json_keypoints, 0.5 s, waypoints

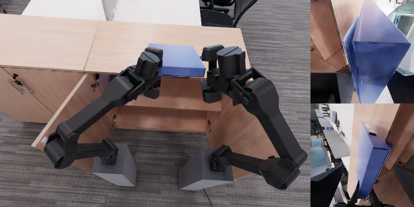R 252 -110 658, 78 27 -56, -53 -18 -83, 86. L 295 41 601, 80 -37 -47, 50 -2 86, 32. Camera -169 47 1152, 48 1 -88, 6 -100 2
{"right": {"points": [158.8, -142.9, 725.4, 280.5, -100.1, 702.0, 224.4, -119.7, 614.2]}, "left": {"points": [198.9, 85.3, 657.9, 308.1, 40.6, 623.8, 281.8, 41.6, 578.4]}}

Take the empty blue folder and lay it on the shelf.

{"right": {"points": [154.1, -137.3, 723.7, 276.6, -96.1, 701.1, 218.5, -107.9, 613.2]}, "left": {"points": [198.2, 78.7, 671.1, 297.5, 34.4, 619.3, 286.9, 34.9, 602.4]}}
